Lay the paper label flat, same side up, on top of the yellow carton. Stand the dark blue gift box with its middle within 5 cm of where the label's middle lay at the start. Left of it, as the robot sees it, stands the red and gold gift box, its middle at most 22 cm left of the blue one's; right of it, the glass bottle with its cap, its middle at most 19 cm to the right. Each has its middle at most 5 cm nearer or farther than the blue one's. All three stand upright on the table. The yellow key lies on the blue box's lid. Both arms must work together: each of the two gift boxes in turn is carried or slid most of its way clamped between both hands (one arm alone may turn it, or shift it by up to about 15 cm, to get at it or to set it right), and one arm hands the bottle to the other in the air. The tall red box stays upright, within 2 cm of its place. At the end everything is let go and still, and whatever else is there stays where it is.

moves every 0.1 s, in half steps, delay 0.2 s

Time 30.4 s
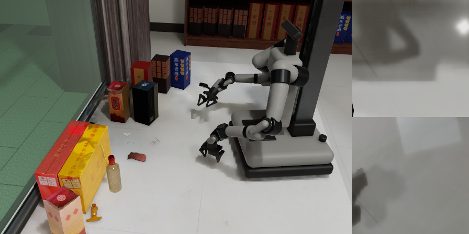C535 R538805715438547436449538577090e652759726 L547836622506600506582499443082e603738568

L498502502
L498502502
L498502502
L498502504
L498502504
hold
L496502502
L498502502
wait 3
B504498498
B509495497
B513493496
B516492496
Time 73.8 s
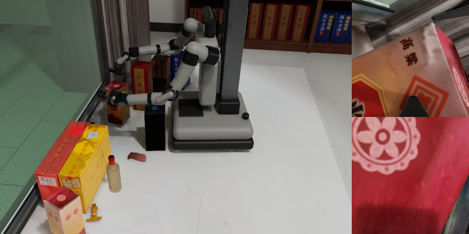C535 R396783744473589464407466488090e498733789 L397782719470516594543414528000e492745656

R519478378492478502500 L554512440506490494500
R519474380494476502500 L554512440506488494500
R519472380494474504500 L556510442504488496500
R521472382494474504500 L556512442502488494500
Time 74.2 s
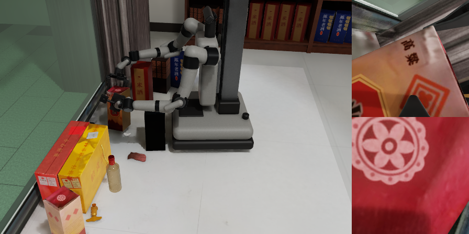C535 R401783727477589460408467479090e496734784 L402780702460515590541414532000e504754648

R523474382494472504500 L558514444504486494500
R523476382494472504500 L558514444504486494500
R525476382494472504500 L558514446504486494500
R527476382494472504500 L558512448504486496500
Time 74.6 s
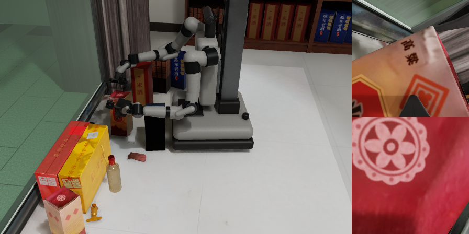C535 R405782708484589457413467465090e492735777 L410780683446515583535414538000e519762644

R527474382494470504500 L556510448504484496500
R529474380494470502500 L556512450504484496500
R531474380494470502500 L556510452504484496500
R533474380492470504500 L554508452506484496500
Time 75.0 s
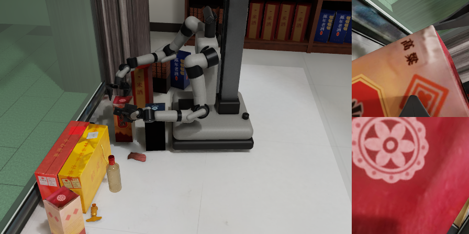C535 R409782691491589455419467451090e488735769 L419780668433516573528415544000e532766645

R535474380492470504500 L552506454506484498500
R535474380494470502500 L550504456506484498500
R535472378494468502500 L548502456506482498500
R537470378492468502500 L546500458506482500500
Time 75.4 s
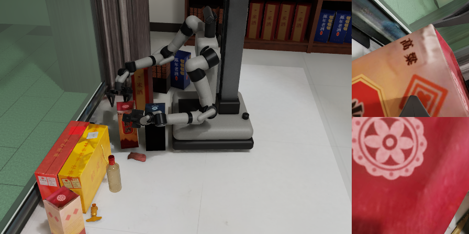C535 R413782676497588453427466440090e484733759 L427781654424516563521415548000e542768648

R539472386492470502500 L542500466506484500500
R539472392494472502500 L536500470506486500500
R535470404494476502500 L528498480506490500500
R533470412492480502500 L522496488504494502500
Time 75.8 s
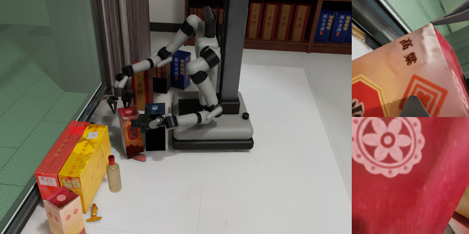C535 R418782658506588454439467428090e481730746 L436782640414517548512415551000e551769653

R526470426490484502500 L516496500504498502500
R524468434490486502500 L512492506506500502500
R518468446490490502500 L506492516506502502500
R516470454490492502500 L500492524506506502500
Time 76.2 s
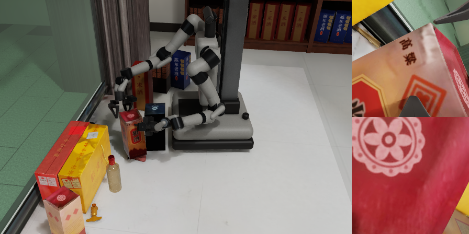C535 R421782651510589455445467423090e480727739 L440782633410517541507415552000e554769655

R514470460490494502500 L498492528506508504500
R512470460490494502500 L498492528506508504500
R512470460490494502500 L498492528506508504500
R514470462490494502500 L500492528506508502500
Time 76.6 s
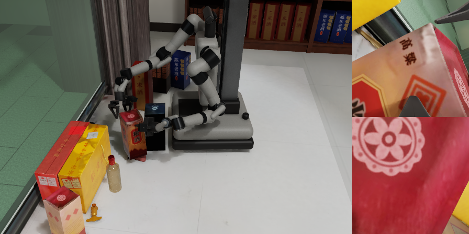C535 R421781650510589455446467423090e479726737 L440782633410517540507415552000e554770655

R514470462490494502500 L500494528506508502500
R514470462490494502500 L500494528506508502500
R514472462490494502500 L500494528506508502500
R514470462490494502500 L500494528506508502500
R514472462490494502500 L500494528506508502500 B498504496
R514472462490494502500 L500494528506508502500 B496509492
R514472462490494502500 L500494528506508502500 B495513489
R514472462490494502500 L500494528506508502500 B493516488
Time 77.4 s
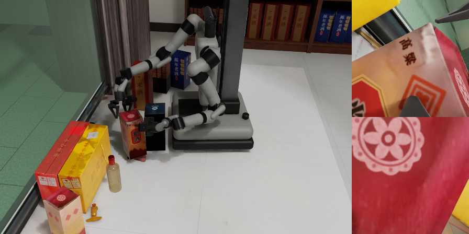C535 R421781650509589455446467423090e480726737 L440782633410517540507415552000e554770655

R514472462490494502500 L500494528506508502500 B492517487
R514472462490494502500 L500494528506508502500 B492518487
R513472462490494502500 L500494528506508502500 B492518488
R513472462490494502500 L501494528506508502500 B492518488
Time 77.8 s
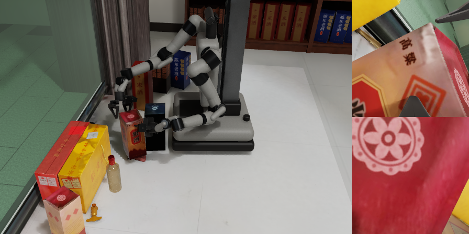C535 R421781649508589455444467424090e482726735 L440782632411517543508415551000e554770651

R513470462490494502500 L499494528506508502500 B492518488
R513472462490494502500 L501494528506508502500 B491517488
R512472461490494502500 L501494528506508502500 B491517487
R512472461490494502500 L499494528506508502500 B491517487
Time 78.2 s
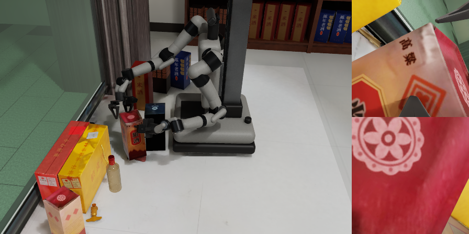C535 R422781648507589455442467426090e485726732 L440782630412517545510415551000e555770646

R512472461490494503500 L500494528506508502500 B492518487
R512472461490494503500 L502494528506508502500 B492518488
R511470461490494503500 L502494528506508502500 B492518488
R511472461490494503500 L500494528506508502500 B492518488
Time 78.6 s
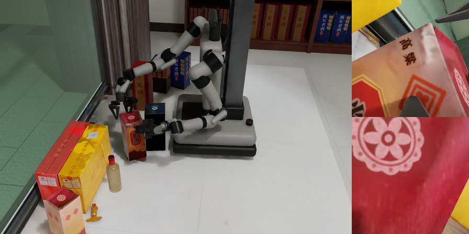C535 R422781647506589455440467428090e488726729 L440782629414517547511415551000e555770642

R511472461490494503500 L502494528506508501500 B492517488
R511472461490494503500 L503494528506508501500 B492517487
R510472461490494503500 L503494528506508501500 B491517487
R510472461490494503500 L503494528506508501500 B491517488
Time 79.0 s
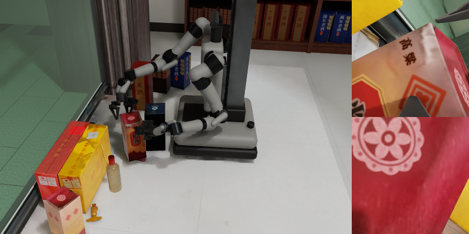C535 R422781646504589455438467429090e490726726 L439782627415517550512415550000e555770637

R510472461490494503500 L503494528506508501500 B491518488
R509472461490494503500 L501494528506508501500 B492518488
R509472461490494503500 L501492528506508501500 B492518487
R509472461490494503500 L504494528506508501500 B492518487
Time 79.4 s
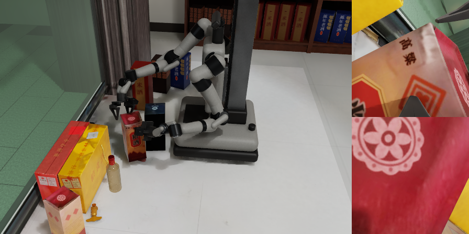C535 R423781645503589454436467431090e493726723 L439782625416517552514415550000e555770632

R509472460490494503500 L504494528504508501500 B492517488
R508472460490494503500 L502492528504508501500 B491517488
R508472460490494503500 L502492528504508501500 B491517488
R508472460490494504500 L502492528506508501500 B491517487
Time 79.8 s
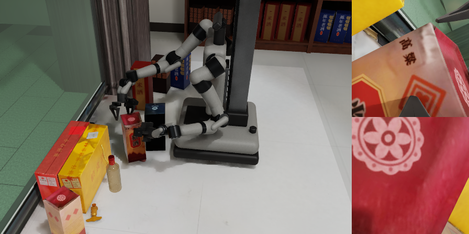C535 R423781644502589454434467433090e495726720 L439782624418517554515415550000e555770628

R508472460490494504500 L505492528506508501500 B492518487
R507472460490494504500 L503492528506508501500 B492518488
R507472460491494504500 L503492528507508503500 B492518488
R507472460491494504500 L503492528505508503500 B492517488
